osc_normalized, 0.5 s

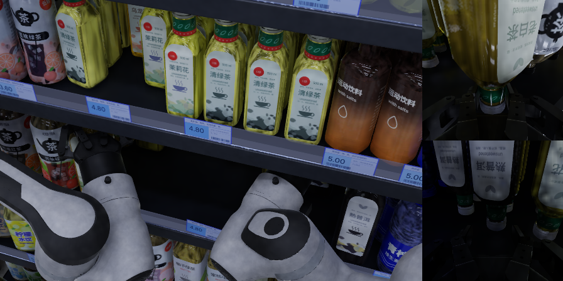R 619 -274 167, 92 -29 25, 30 95 -2, 56. L 511 146 176, 75 58 30, -62 79 2, 35. Camera -116 -291 809, 68 21 -70, 30 -95 0

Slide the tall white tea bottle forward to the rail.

[0.077, -0.007, -0.010, -0.010, -0.038, 0.068, -0.32, 0.004, -0.001, 0.034, 0.020, -0.020, -0.004, -0.33]
